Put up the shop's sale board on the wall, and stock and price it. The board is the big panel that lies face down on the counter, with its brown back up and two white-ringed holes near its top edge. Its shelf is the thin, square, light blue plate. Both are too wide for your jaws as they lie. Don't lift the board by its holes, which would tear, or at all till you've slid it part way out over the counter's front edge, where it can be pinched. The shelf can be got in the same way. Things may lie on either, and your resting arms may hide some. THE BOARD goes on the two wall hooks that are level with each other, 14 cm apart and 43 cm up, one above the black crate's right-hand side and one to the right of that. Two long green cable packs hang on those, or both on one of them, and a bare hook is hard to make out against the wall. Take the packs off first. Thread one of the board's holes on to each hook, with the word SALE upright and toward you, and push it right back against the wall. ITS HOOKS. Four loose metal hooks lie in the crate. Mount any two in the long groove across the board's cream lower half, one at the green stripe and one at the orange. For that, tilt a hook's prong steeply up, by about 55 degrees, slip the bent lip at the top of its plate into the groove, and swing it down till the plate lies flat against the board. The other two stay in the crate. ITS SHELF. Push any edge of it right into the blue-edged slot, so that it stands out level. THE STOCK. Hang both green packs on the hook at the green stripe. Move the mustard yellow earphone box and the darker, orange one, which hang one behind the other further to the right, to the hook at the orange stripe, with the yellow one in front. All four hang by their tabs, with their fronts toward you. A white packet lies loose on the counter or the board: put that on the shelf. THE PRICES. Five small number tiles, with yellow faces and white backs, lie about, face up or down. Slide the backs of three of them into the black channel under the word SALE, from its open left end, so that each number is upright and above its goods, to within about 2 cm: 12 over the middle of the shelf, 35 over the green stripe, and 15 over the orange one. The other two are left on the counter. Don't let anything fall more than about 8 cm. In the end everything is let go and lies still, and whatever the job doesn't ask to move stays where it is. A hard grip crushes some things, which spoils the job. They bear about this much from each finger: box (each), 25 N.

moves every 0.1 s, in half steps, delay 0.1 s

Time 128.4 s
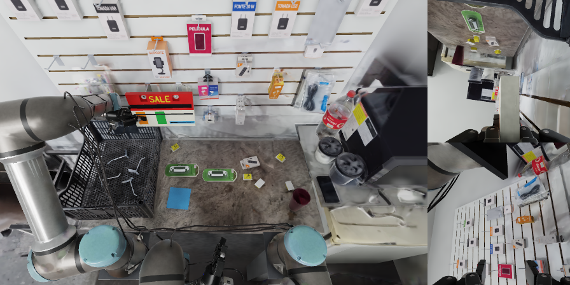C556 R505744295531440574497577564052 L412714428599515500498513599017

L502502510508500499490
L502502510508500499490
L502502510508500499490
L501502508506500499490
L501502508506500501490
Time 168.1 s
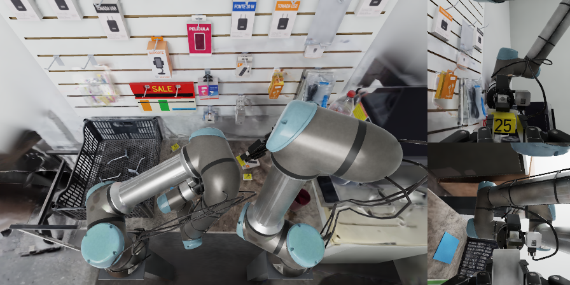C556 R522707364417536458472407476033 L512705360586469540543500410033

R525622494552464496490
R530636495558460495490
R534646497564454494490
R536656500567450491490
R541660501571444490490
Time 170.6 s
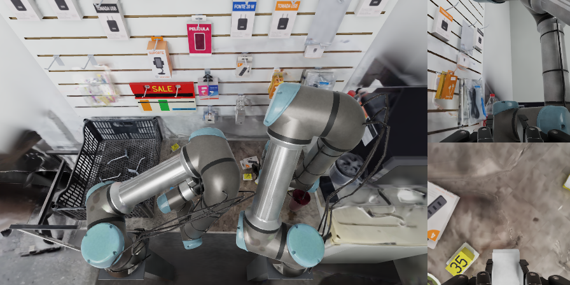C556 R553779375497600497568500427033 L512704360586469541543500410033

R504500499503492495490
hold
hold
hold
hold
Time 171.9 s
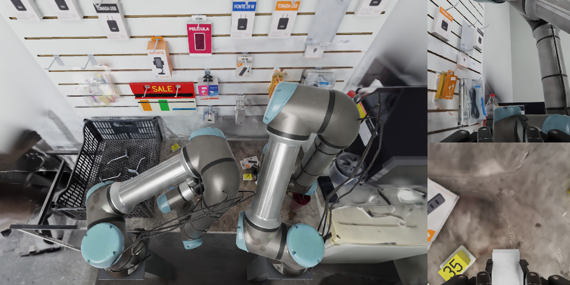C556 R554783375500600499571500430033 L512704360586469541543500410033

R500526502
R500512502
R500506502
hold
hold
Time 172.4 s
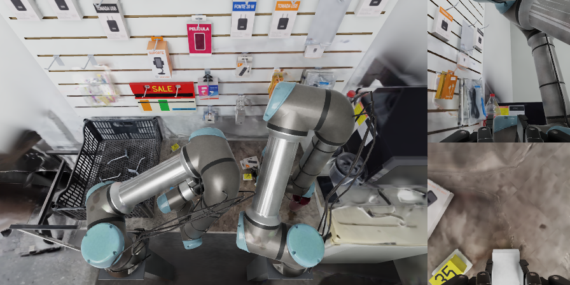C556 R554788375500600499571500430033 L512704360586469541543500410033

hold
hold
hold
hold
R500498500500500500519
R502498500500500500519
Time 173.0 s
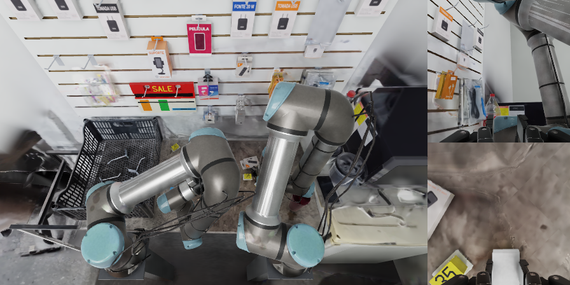C556 R554788375500600500571500430033 L512704360586469541543500410033

R502498500500500500519
R502498500500500500519
R500500500500500500517
hold
hold
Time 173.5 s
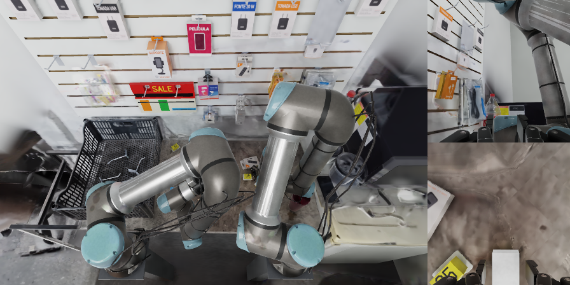C556 R554788375500600500571500430052 L512704360586469541543500410033

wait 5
R500488500
R500476500
R500464500
R500456500
R500462500
R500460500
R500460502
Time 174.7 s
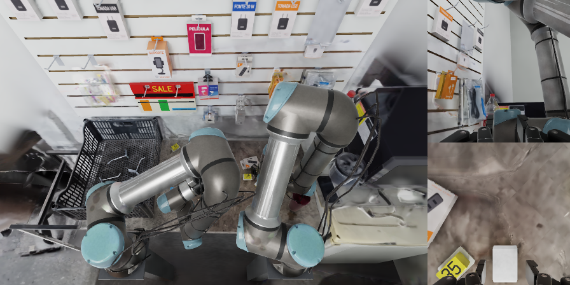C556 R554783375500600499571500430052 L512704360586469541543500410033

R500468502
R500476502
R502486502
R502492500
R502494500
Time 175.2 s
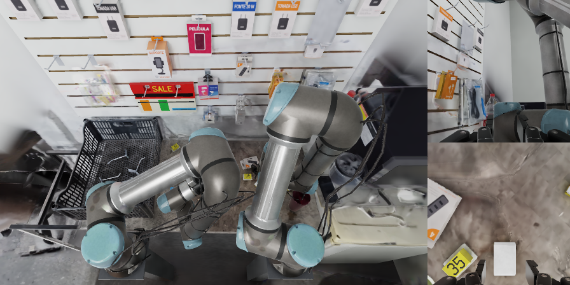C556 R554779375500600499571500430052 L512704360586469541543500410033

R502496500
hold
hold
hold
hold
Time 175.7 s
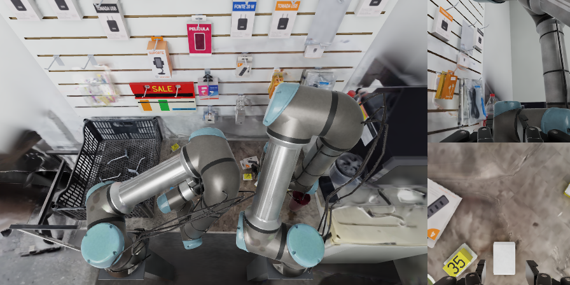C556 R554779375500600500571500430052 L512704360586469541543500410033

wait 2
R500502502
R506502501500496500500
R515500504500488500500
R525500504500480500500
R537500506500472500500
R547500504500464500500
R559500505500456500500
R568500505500450500500
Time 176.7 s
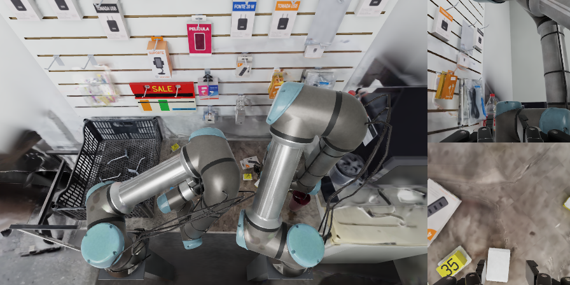C556 R558779376500600500579500438052 L512704360586469541543500410033

R576500504500446500500
R581498501500442500500
R585498498500438500500
R586498496500436500500
R588498496500434500500
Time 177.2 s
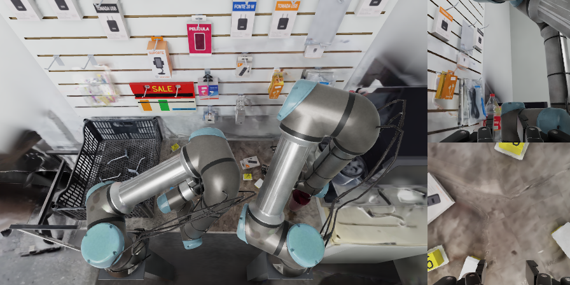C556 R569779376500600499593500463052 L512704360586469541543500410033

R588498494502434500500
R588498490502436500500
R585498488502438500500
R579498487500442500500
R573498486500448500500
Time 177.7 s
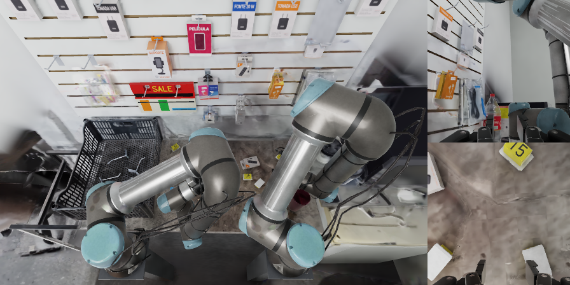C556 R582779374500600500600500496052 L512704360586469541543500410033

R565498487500454500500
R555498489500460500500
R545498491500468500500
R533498493500476500500
R521498495500484500500
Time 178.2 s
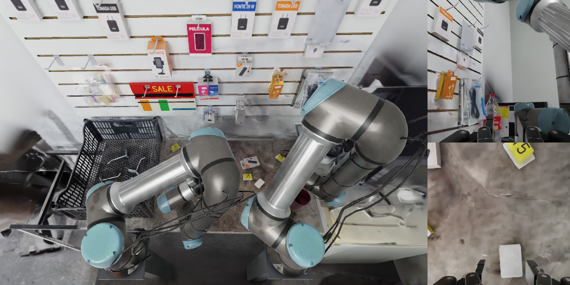C556 R591778373500600500598501519052 L512704360586469541543500410033

R514498498500490500500
R508500499
hold
hold
hold
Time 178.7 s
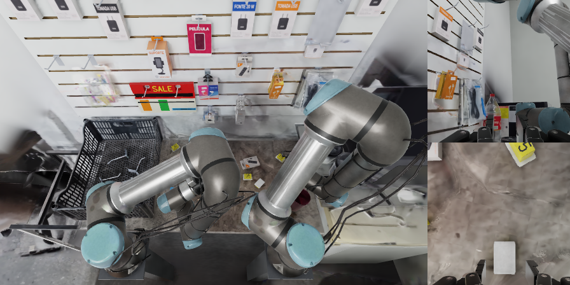C556 R593778372499600500597501525052 L512704360586469541543500410033

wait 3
R498512500
R498524500
R498526500
R496534499
R496538499
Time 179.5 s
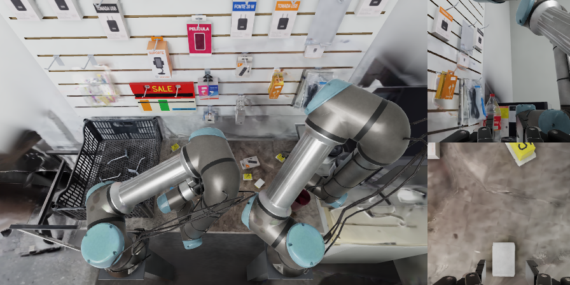C556 R594780372500600500597500525052 L512704360586469541543500410033

R496536499
R496538499
R496538501
R496536501
R498528500500502500460
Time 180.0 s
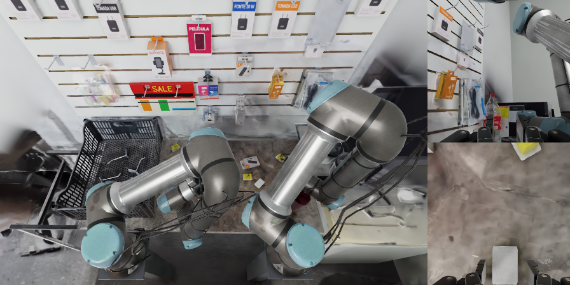C556 R593786372500600500597500525052 L512704360586469541543500410033

R498518500500502500460
R498510498500502500460
R498504498
R498502498500500500461
R498496498500500500467
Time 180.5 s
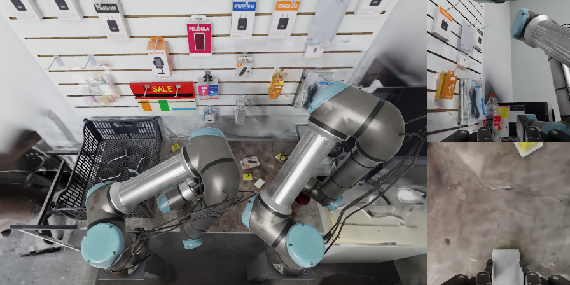C556 R593788372500600500597500524033 L512704360586469541543500410033

R498496498500500500467
R498496498500500500467
R498496498
hold
hold
hold
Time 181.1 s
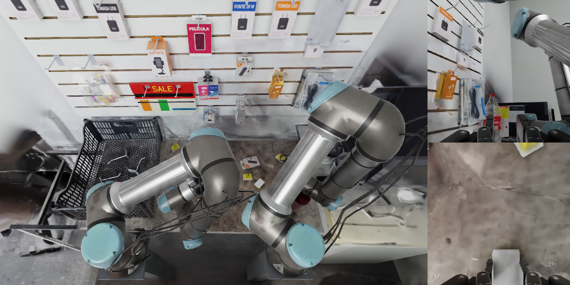C556 R593788372500600500597500524033 L512704360586469541543500410033

R500488500
R500476500
R500474500
R500466500
R500462500
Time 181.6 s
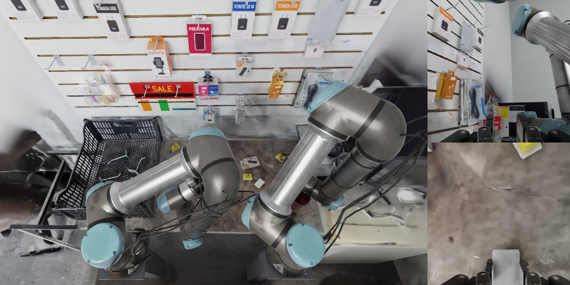C556 R593785372500600500597500524033 L512704360586469541543500410033

R500466500
R500462500
R500460502
R500464502
R500474502
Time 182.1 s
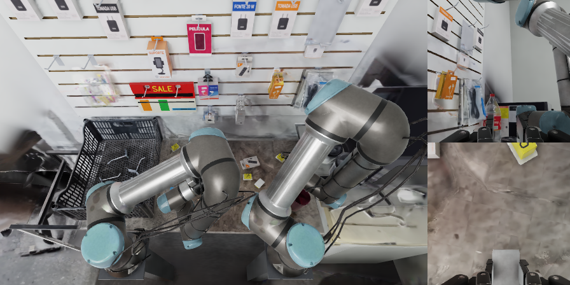C556 R593780372500600500597500524033 L512704360586469541543500410033

R500484500
R500492500
hold
hold
hold
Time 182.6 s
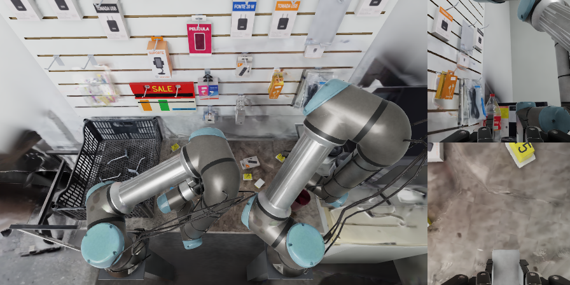C556 R593777372500600500597500524033 L512704360586469541543500410033

hold
R498500500
R494500501498498502490
R484500503497496507490
R474500502494494513490
R462498504493490517490
R448496504492488524490
R438490504488486528490
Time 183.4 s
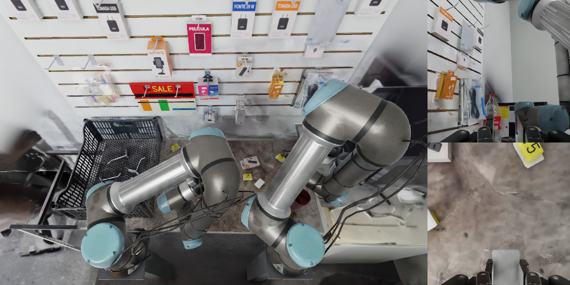C556 R590777372495600498596505526033 L512704360586469541543500410033

R426484504487486534490
R415476502486484539490
R407466499485484543490
R398456496483484545490
R392444493482484550490
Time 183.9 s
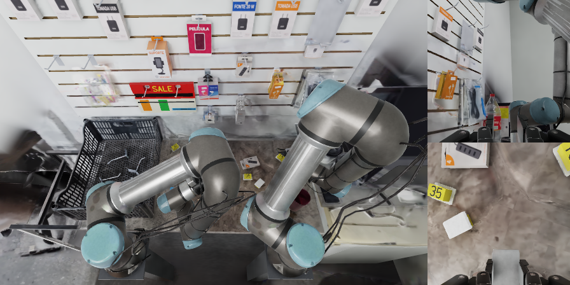C556 R579775372478597490592524532033 L512704360586469541543500410033

R387430492482484552490
R383416491480484552490
R380402487480486554490
R380388485480488554490
R380376483478490554490
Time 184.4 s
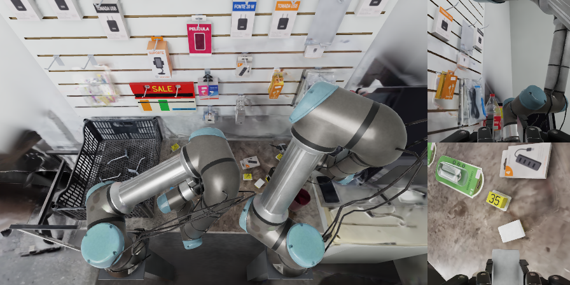C556 R562764370455586478579550535033 L512704360586469541543500410033

R382364483478492554490
R384354482478494554490
R388346484478496552490
R394342485480498550490
R398340486479500548490
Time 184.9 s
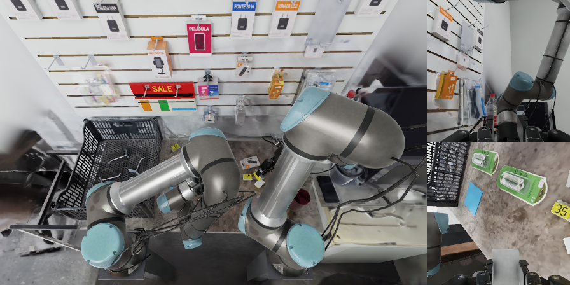C556 R542742367432565466558576530033 L512704360586469541543500410033

R407340487479502544490
R413344488480502540490
R421350488482504537490
R427360489483504533490
R436372490484504529490
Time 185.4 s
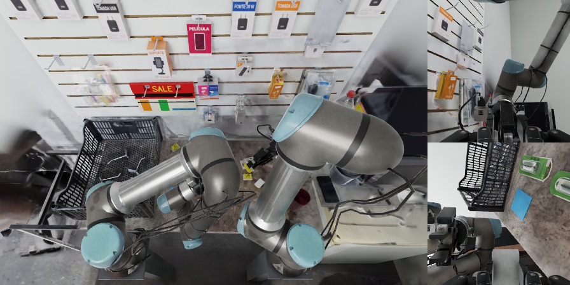C556 R530721365421547461541588522033 L512704360586469541543500410033

R446386493486504525490
R455402495487504520490
R465422496490504516490
R475444498494504511490
R484464499495502509490
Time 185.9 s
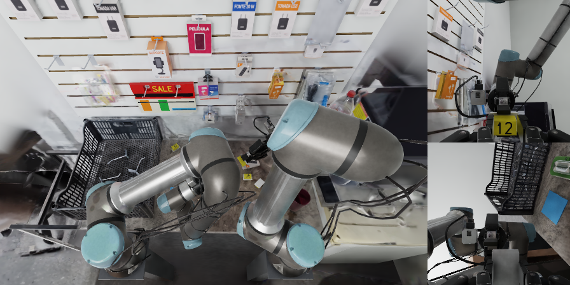C556 R522704364415533460530594514033 L512704360586469541543500410033

R492480501
R496490501
R498494502
hold
hold
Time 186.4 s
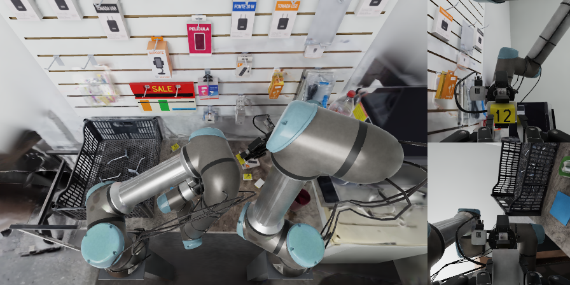C556 R521701364414530460527595513033 L512704360586469541543500410033

hold
hold
hold
hold
L509496507500500500524
L518494513500498500524
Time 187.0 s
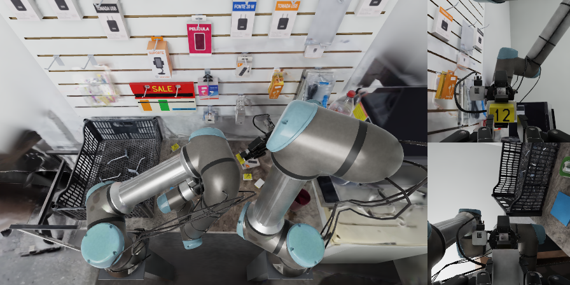C556 R521701364414530460527595513033 L512704360586469541543500410033

L523492515500498498524
L528488520500498498524
L528486520502498498510
L530486522
L523488517
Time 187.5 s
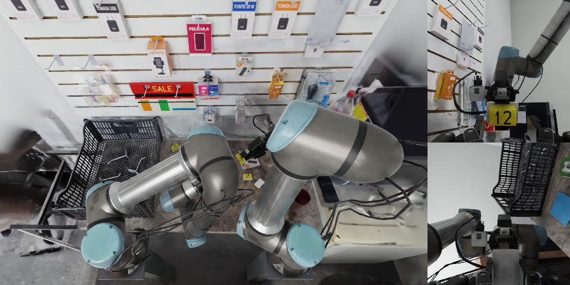C556 R521701364414530460527595513033 L515704362586469541543500410057

L523490515
L521490515
L518490513
L518490511
L516490512
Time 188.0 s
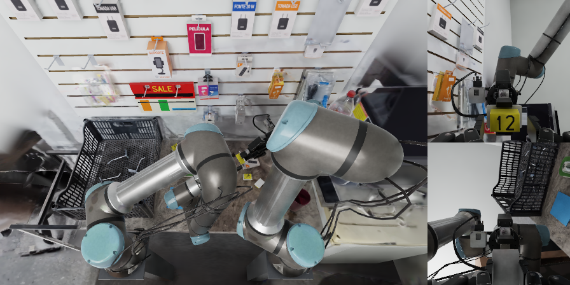C556 R521701364414530460527595513033 L519702364586469541543500410056

L511492508
L507494505
L505496503500500500460
L502496502500500500460
L500498502500500500460
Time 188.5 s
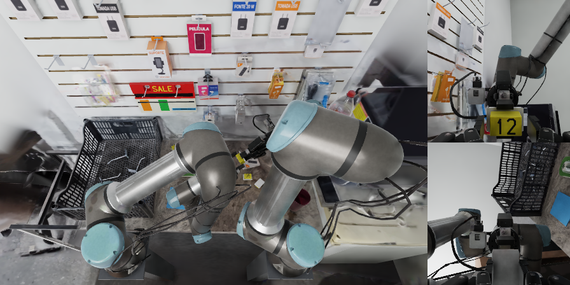C556 R521701364414530460527595513033 L521702365586469541543501410056

hold
L498500500500500500460
L498500500500500500462
L500500500500500500463
L500500500500500500463
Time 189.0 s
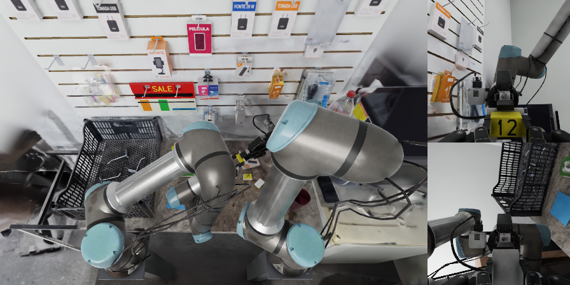C556 R521701364414530460527595513033 L521702365586469541543501410038

hold
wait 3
R500500500500500500519
R500500500500500500519
R500500500500500500519
R500500500500500500519
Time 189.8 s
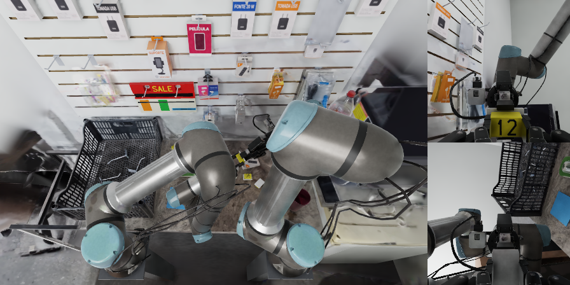C556 R521701364414530460527595513035 L521701365586469541543501410038

R500500500500500498516
hold
hold
hold
hold
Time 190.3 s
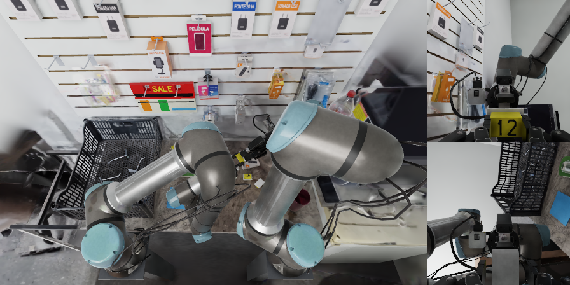C556 R521701364414531460528595513052 L521701365586469541543501410038

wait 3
R504500501 L496500499
R509498503 L491500497
R511496504 L489502496
R513494506 L487502494
R513494508 L487504494
R513494508 L489504496
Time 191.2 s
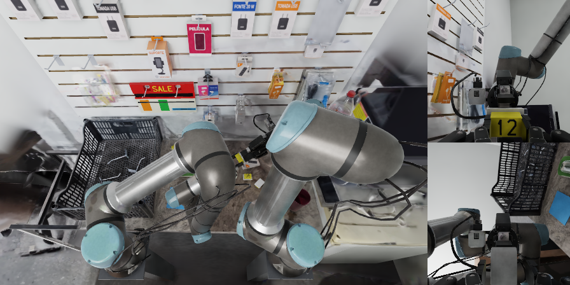C556 R522701364414531459528595513052 L519701364586468541543501410038

R513496506 L491504495
R511496506 L491504497
R511496506 L491504497
R511496506 L491504497
R509498507 L491504497
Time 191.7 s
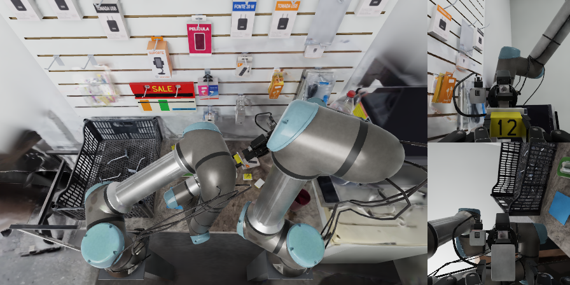C556 R523700365414531459528595513052 L518701364586468541543501410038

R509498505 L491504497
R509498505 L493504497
R509498505 L493504497
R509496505 L493504497
R509496505 L493504497
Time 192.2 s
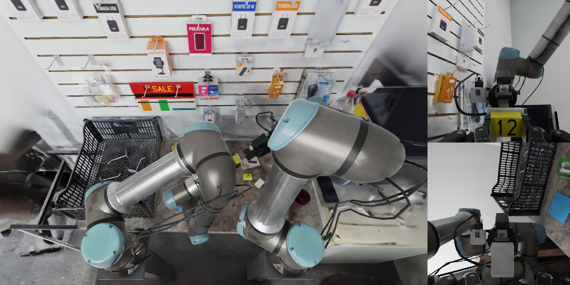C556 R524699366414531459528595513052 L517702363586468541543501410038

R509496505 L493504497
R509498505 L493504497
R509498505 L493504497
R509498505 L493504497
R507498503 L496504499
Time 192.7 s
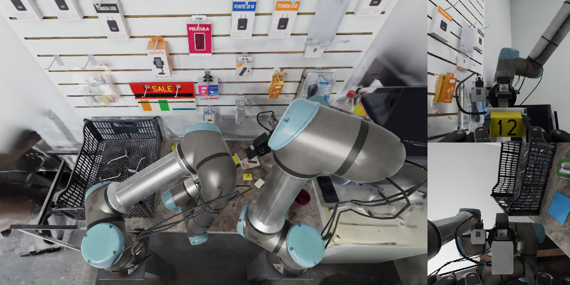C556 R525699366414531459528595513052 L516702363586468541543501410038

R505500503 L496504499
R505500503 L498504500
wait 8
L495494507502498498490
L478482530503492495490
L454462564508486489490
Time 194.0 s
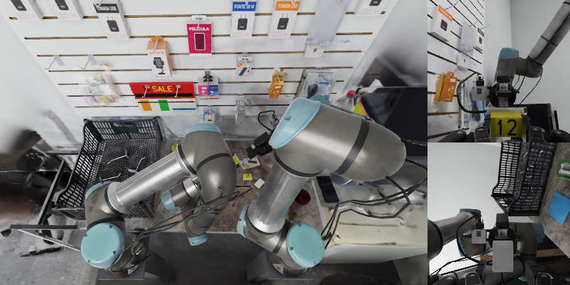C556 R526699367414531460528595513052 L515702363585469541544501410038

L421438602514476484490
L383414639522468476490
L344392663530458473490
L368410633525466478490
L338398640531460479490
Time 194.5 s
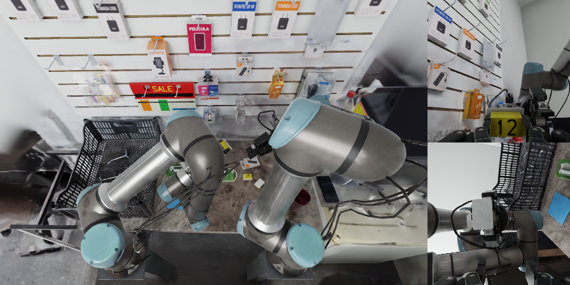C556 R526699367414531460528595513052 L503693379577458549555503417038

L310386638535456480490
L341408609530464485490
L309394610536458486490
L287388601539454488490
L326410577533464491490
